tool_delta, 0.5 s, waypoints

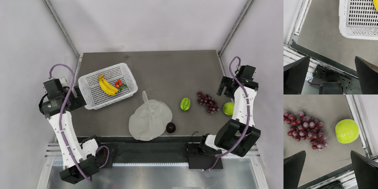R 465 790 425, 27 86 43, 90 -7 -44, 86. L -371 716 341, -25 81 53, 90 0 43, 87. Camera 963, -3 87 49, 100 3 0

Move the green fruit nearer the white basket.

R484539545504485506501 L500500500500500500500
